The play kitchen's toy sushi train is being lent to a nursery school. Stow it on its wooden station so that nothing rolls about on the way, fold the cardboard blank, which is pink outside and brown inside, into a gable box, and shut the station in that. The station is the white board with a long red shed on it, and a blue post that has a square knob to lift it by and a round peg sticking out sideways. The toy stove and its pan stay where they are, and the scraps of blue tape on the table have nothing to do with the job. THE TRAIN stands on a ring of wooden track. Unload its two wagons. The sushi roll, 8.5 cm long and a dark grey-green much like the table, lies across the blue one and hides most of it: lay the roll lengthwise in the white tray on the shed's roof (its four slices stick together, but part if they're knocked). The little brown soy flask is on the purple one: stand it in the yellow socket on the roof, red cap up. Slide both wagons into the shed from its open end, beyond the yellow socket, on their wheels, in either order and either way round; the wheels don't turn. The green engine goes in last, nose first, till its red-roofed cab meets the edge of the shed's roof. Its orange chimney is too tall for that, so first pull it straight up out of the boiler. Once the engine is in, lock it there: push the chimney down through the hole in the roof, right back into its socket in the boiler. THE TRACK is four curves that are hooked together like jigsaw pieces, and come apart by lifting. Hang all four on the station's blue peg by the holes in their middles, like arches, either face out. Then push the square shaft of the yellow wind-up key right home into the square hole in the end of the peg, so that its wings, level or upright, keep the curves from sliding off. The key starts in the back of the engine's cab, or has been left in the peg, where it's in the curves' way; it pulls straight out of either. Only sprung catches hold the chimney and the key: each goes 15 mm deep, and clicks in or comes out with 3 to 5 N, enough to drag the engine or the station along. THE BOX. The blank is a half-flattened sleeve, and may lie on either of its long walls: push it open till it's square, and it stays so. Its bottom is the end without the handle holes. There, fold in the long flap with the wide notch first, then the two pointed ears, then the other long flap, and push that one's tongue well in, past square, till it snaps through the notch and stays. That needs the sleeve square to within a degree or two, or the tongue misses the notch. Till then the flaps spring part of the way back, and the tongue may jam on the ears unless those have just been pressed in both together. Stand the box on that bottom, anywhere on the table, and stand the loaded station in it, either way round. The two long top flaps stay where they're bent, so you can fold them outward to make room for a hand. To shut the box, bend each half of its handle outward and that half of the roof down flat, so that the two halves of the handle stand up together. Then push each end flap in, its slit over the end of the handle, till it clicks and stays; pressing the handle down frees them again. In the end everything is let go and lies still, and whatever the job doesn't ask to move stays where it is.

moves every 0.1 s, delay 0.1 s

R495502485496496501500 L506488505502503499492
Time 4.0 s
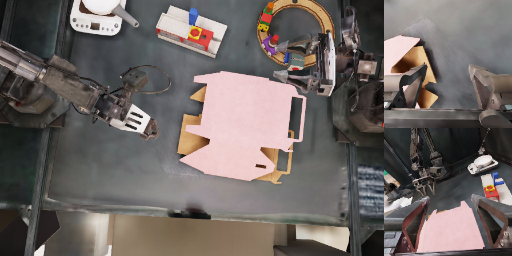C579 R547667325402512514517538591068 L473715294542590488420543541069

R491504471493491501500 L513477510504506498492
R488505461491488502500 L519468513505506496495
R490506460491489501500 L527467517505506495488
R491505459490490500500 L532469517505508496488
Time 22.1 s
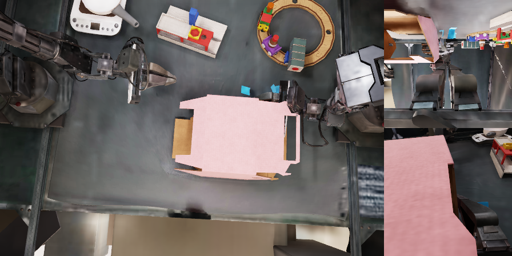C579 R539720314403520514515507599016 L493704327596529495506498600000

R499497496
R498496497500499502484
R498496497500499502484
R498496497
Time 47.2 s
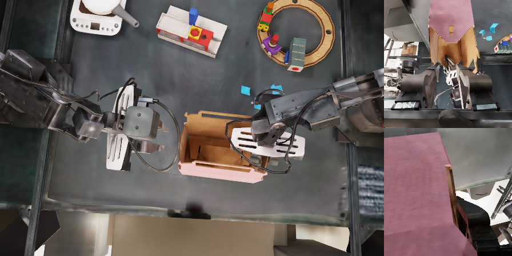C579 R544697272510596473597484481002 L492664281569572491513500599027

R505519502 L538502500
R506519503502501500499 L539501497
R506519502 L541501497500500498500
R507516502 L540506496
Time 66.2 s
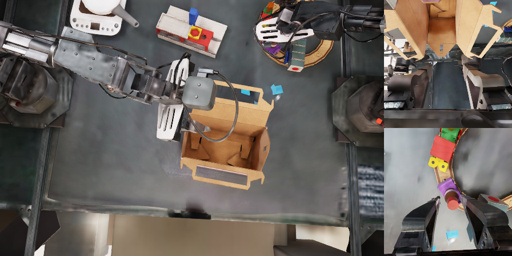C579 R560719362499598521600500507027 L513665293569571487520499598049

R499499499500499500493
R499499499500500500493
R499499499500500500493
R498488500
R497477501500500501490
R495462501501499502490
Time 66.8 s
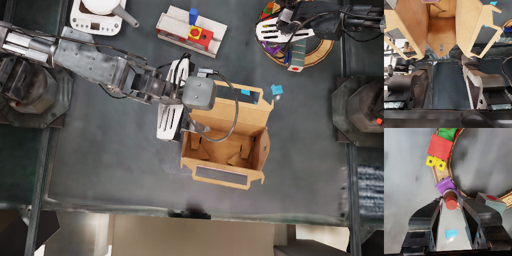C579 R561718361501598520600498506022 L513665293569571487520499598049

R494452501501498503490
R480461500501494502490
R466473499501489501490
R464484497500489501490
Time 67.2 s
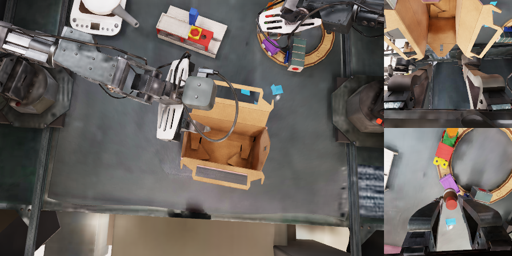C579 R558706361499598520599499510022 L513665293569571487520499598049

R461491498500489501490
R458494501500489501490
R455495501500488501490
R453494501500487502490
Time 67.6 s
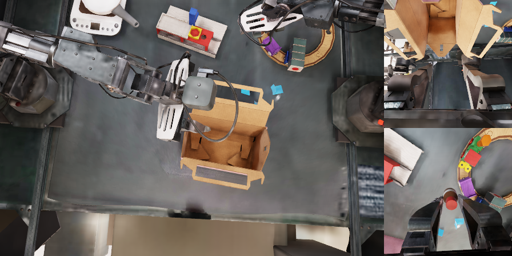C579 R546704362497598520597498524022 L513665293569571487520499598049

R453494501500487502490
R456494501500488501490
R455493501500488501490
R454493500500487502490
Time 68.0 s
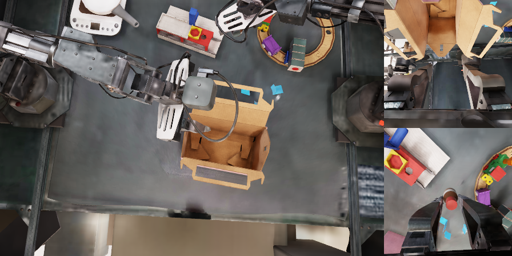C579 R531704363495598518592498538022 L513665293569571487520499598049

R455493500501488502490
R455493500501488502490
R454492500501487503490
R458491500501488503490
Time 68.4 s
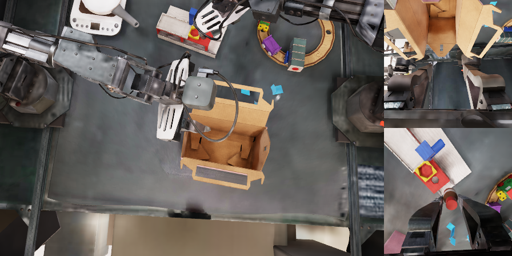C579 R517704364492598517586498551022 L513665293569571487520499598049

R463493501501491504490
R468495502501493504490
R472495502501494504490
R480494501501496504490
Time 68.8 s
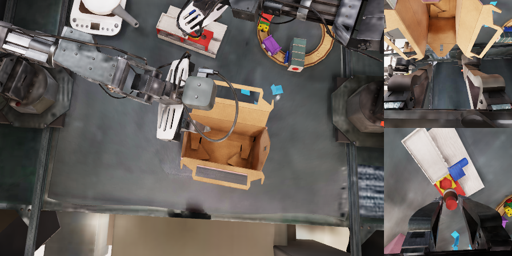C579 R506704365489598517580499560022 L513665293569571487520499598049

R489496500501498503490
R494498501
R496500501
R498502500500499501490
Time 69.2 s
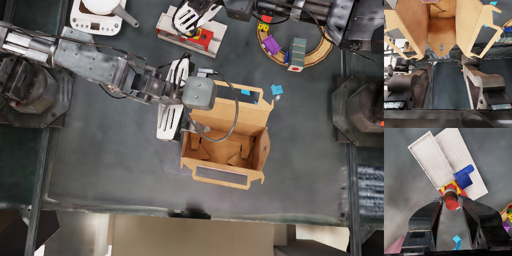C579 R503706365488598517579499561022 L513665293569571487520499598049

R499503500
R500504501500500501490
R500504501
hold
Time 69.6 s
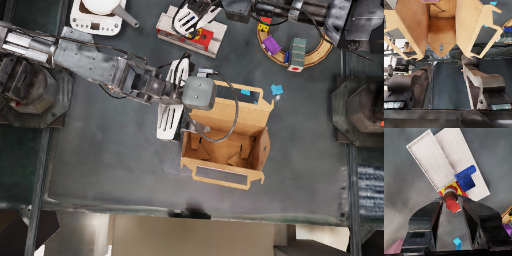C579 R503708365488598517579499561022 L513665293569571487520499598049

hold
R500496501
R500496501
R500496501
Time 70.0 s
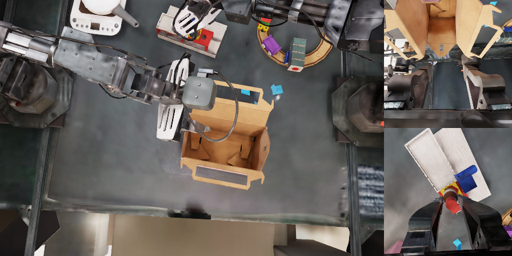C579 R503710365488598517579499562022 L513665293569571487520499598049

R499495502
R499495502
R499496501
R500496501
R500496501
R499495502
R500497501
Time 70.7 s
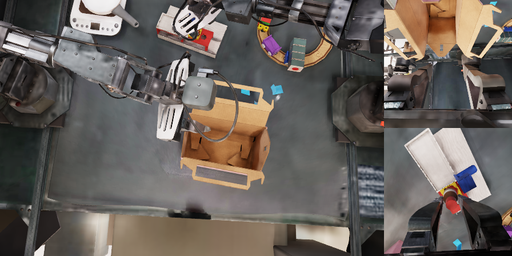C579 R504709365487598517579500561022 L513665293569571487520499598049

R500498500
hold
hold
hold
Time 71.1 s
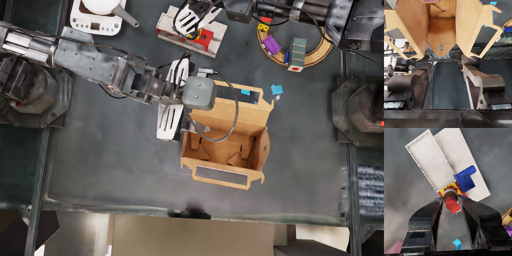C579 R503709366487598517579500561022 L513665293569571487520499598049

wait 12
R502502501499501498490
R503504502
R502505502
R500505502
R499504501
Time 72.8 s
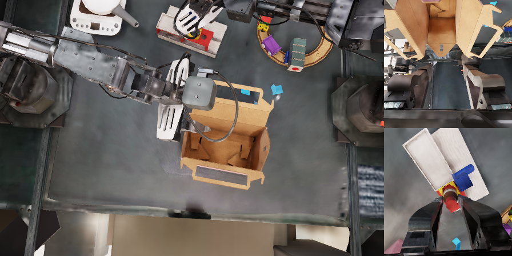C579 R504709366488598516579500561022 L513664293569571487520499598049

R499505499
R498504499500499499490
R499505499
R498504499
R498504499
R498504499
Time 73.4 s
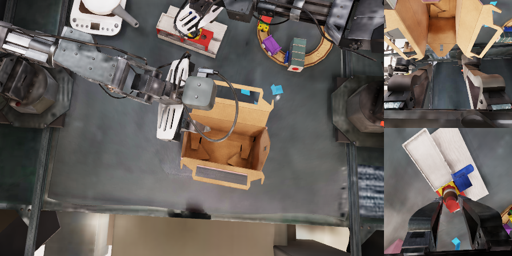C579 R505709366488598516579499561022 L513664293569571487520499598049

R498503500
R498503499
hold
hold
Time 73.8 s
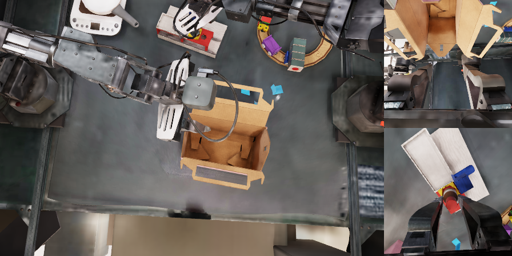C579 R504709366489598516579499561022 L513664293569571487520499598049

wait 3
R500501497
R499502494
R500503494
R500503496
R501504499
R503505501
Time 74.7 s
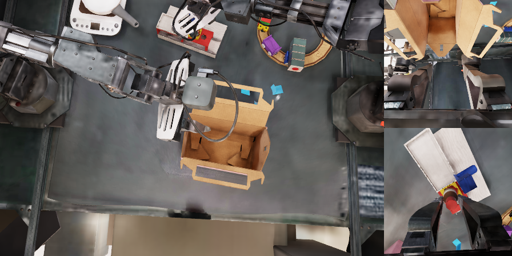C579 R503710365488598517579499562022 L513664293569571487520499598049

R503507501
R503507500
R503509500
R504511500
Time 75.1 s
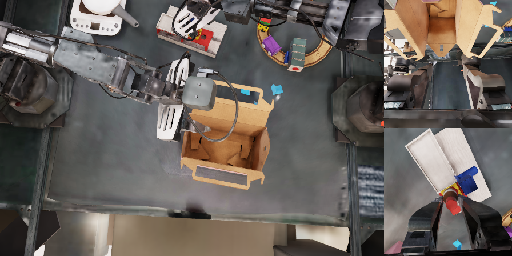C579 R503710366487598517578499562022 L513664293569571487520499598049

R505510500
R504509499
R505509499
R506509499
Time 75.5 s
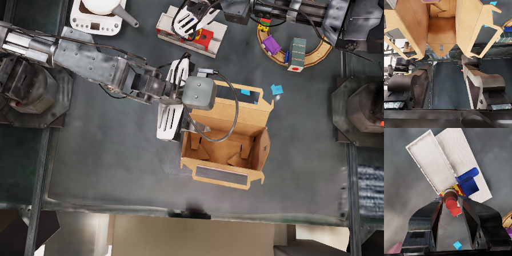C579 R503710366487598517578500562022 L513664293569571487520499598049

R506509499
R506509498
R505508500
R505508500
R505508499
R504508499
R505508499
R505508499
R505508500
R505509499
R505508500
R505508499
R505508499
R505508499
R505508500
R505508499
R505508499
R505508499
R505508499
R505508500
R505508500
R505508500
R505508499
R505508500
R505509500
R505508499
R502498501499501500490
R501487505500501501490
R503492503
R503495501
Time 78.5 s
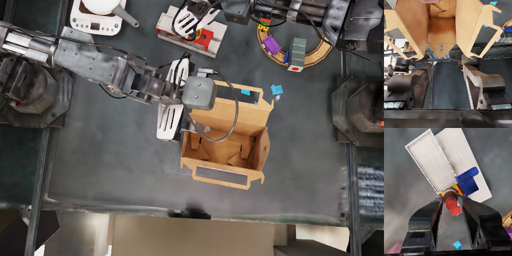C579 R503710366487598517578499562022 L513664293569571487520499598049

R503495501500501501490
R504495501
R505496500
R504496500
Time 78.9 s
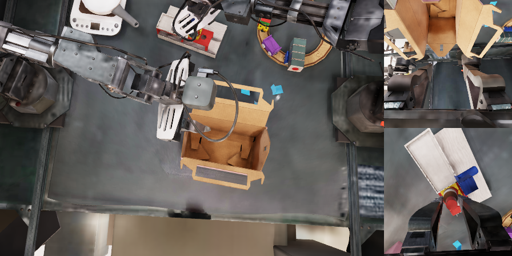C579 R503710366487598517578500562022 L513664293569571487520499598049

R504496501
R504499500499501499490
R504502501
R504503501
R504503501
R505503501
R505503501
R505503501
R504503501
R504503501
R504503500
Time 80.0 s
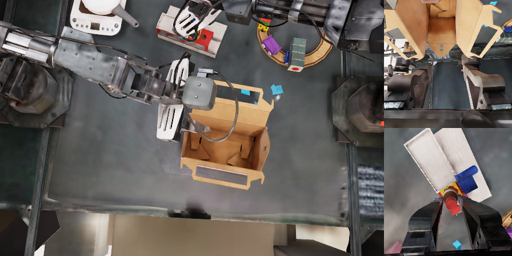C579 R503710365487598517578500562022 L513664293569571487520499598049

R504502501
R503503501
R503501501
R503502501
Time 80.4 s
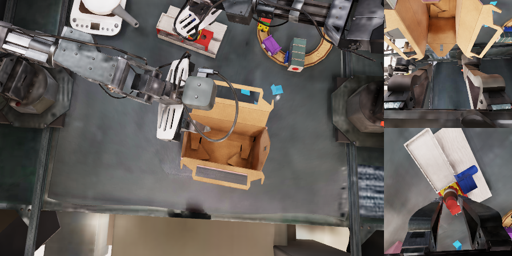C579 R504710365487598517579500562022 L513664293569571487520499598049

R502502501
R497498500
R496497499
R496497499
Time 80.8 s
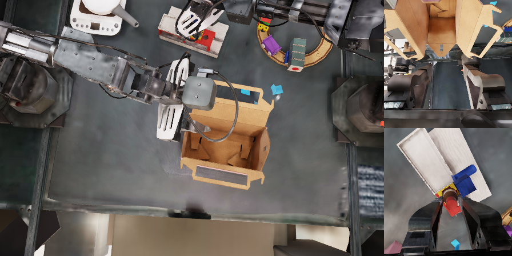C579 R506712366489598516579499561022 L513664293569571487520499598049

R496496500
R496494500
R496492500501500503490
R497494500
R499496499
R500496498
R501495498
R501497498500499500490
